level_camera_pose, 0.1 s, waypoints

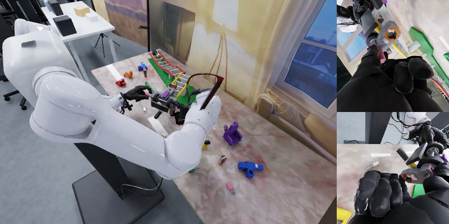R 13 637 562, -87 3 49, -1 -100 3, 72, tips -41 -106 184, -39 -198 190, -18 -134 104, -4 -136 98, 14 -135 95. L -106 605 664, 83 -32 -45, 48 2 88, 15, tips 16 142 191, 13 167 180, 1 131 108, 14 131 99, 30 132 94. Camera 773, 0 75 66, 100 0 0
R503659390413503549499400503072t500500500i500500500m500500500r500500500l500500500 L473651416583468455548502588015t500500500i500500500m500500500r500500500l500500500

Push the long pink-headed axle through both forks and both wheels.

R503660390413502549499400502064t499500500i499499500 L475651415583468455548502588000
